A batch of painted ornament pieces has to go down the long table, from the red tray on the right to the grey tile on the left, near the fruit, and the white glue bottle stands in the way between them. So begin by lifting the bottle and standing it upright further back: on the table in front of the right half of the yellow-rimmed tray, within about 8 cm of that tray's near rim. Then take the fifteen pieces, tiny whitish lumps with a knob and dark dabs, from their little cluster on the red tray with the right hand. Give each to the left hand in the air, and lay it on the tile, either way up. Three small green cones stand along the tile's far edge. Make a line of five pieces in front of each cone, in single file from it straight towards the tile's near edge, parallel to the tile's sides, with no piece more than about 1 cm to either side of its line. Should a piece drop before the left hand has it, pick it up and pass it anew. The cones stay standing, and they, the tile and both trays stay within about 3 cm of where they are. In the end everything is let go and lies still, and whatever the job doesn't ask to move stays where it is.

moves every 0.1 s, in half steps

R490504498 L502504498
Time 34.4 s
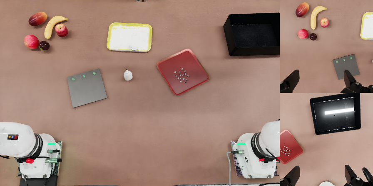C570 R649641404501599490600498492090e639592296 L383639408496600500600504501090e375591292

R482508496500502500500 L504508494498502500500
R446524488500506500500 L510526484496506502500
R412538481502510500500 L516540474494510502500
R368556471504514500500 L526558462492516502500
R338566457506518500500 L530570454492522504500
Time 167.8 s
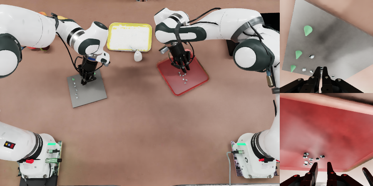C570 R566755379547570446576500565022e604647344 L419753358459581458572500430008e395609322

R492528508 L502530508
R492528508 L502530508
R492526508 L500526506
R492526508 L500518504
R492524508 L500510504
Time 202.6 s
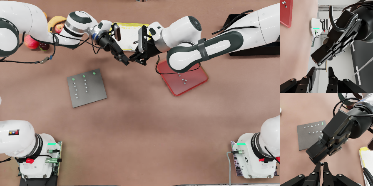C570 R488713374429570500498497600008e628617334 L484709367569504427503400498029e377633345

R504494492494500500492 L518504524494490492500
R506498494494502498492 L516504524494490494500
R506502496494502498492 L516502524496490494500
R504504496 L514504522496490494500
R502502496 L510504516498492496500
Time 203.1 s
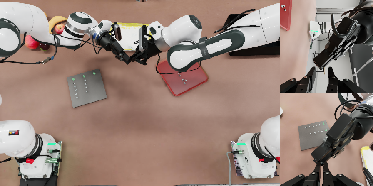C570 R488712373429571499498500600008e629617334 L486710369571501430501400500029e377635346

L506504510
L502502504
L498498502
hold
hold
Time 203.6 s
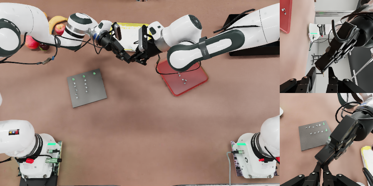C570 R488712373429571498498500600008e629617334 L486710371572499431500400501029e376636347

hold
L498500496
L498500496
L498500496
L498500496
L498500496
L498500496
L498500496
L498500496
L498500496
L498500496
L498500496
L498500496
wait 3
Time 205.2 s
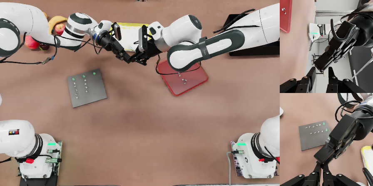C570 R488712373429571498498500600008e629617334 L486710370572500431500400500029e376636346

hold
hold
L500504500500500500470
L500504500500500500470
L500504500500500500471
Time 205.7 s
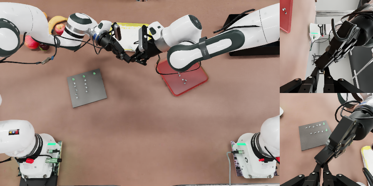C570 R488712373429571498498500600008e629617334 L486710370572500431500400500015e376635346

L500500500500502500485
L500500498500502500490
L500500498500502500490
L498500498500502500490
L494500498
R498500502502500500514 L494500498
L494500498
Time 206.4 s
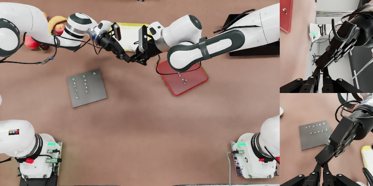C570 R488712372430571498498500600013e629617334 L486710370573500431500400500009e376635346

L494500498
R498500502500500500491 L494500498500502500491
L494500498500502500491
L494500498500502500491
R498500502500500502512 L496498498
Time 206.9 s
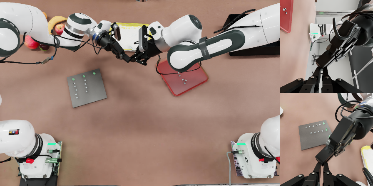C570 R488712373430571499498500600009e629617334 L486710370573500431500400500009e376635346

R498500500500500502513 L496498498
R514504500500500500512 L482502494
R530508498 L470506492
R568520496496502488500 L440518482506504512491
R600530493494504476500 L414526471512508522491
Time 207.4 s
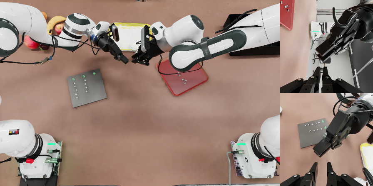C570 R493714373431572499499501600022e630615333 L481712369571503430503400499009e375633345

R634540485490508454500 L390534457522514542491
R656544479488512434500 L378538447530518556491
R668544477487518416500 L376542441536522572491
R672542481489522406500 L378546439541522584491
R670540487491522402500 L382552437545522590491
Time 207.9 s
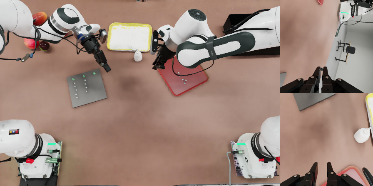C570 R517724370461592492508512599022e629605321 L460720361556534424531407481009e375619336

R662538493491520400500 L386554435547524590491
R656552499489518402500 L386560433547524590491
R652570505485518404500 L384568435547524588491
R640592509483518406500 L388578439547522586491
R626612511481518406500 L392586443547522584491
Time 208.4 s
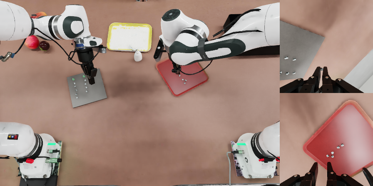C570 R552731365528595484530507595022e617606317 L435733348503577436569453446009e384602316

R592618513481516414500 L414586455546520578491
R564618516482514420500 L436584466542520572491
R534600520486510438500 L468568482534514554491
R516578524492506454500 L490556496526510538491
R508552526496502472500 L504544508518504522491
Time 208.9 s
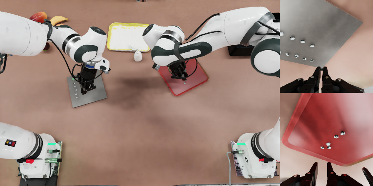C570 R561747364559575470541503591022e603626332 L423744341462582456571495430009e391600310

R508530526500498482500 L508536514510500510491
R512514524502496488500 L512532514506498504491
R516510522502494488500 L512526514
R518512518502494488500 L516524512
R518514516502494490500 L518522512
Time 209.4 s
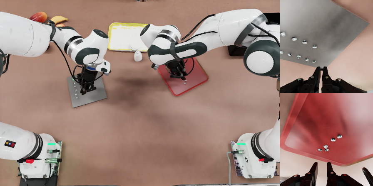C570 R561747366562572470542502591022e600630334 L422746341460581458571499430009e392601311

R512518512502496492500 L518522510
R508518506500498494500 L516520508
R504512504 L514514506
R500504502 L510508506
L506502506
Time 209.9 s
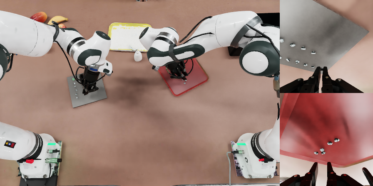C570 R563750367565570471541500591022e599634335 L424749342460582459572500430009e393603314

R498494502 L502498504
R500494500 L498494502
R500496498 L496494500
R502496496 L496494498
R502496496 L496494498
R502496498 L496494498
R502496498 L496494498
R502496498 L496494498
R502496498 L496494498
R502500498 L496498498
R502504498 L496500498
R500516496 L498510498
R500526496 L498518498
R498536496 L498526498
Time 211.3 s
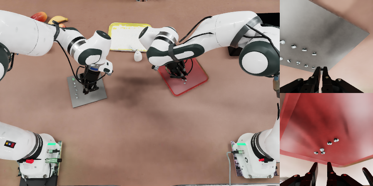C570 R562750367565570471541500591022e599634335 L424749343460582459572500430009e393603314

R498544498498500502500 L500534496
R496546500 L502538496
R496544502 L504540496
R494540504 L506538498
R492538506 L508536500
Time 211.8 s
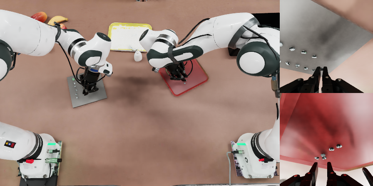C570 R563754366565570470541501591022e598636336 L423752342459581458572500430009e394605316

R492534506 L510534500
R492532508 L510532500
R492530508 L510528500
R492528508 L510524502
R492526510 L510522502
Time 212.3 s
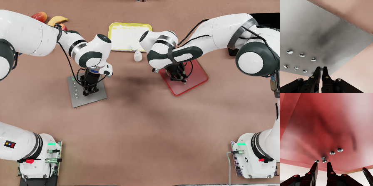C570 R563756366565570470541502591022e598637336 L423754342459581458572500430008e394606318

R492524510 L510520502
R492522510 L510520502
R490522508 L510520502
R490522508 L508518500
R492520508 L506512500
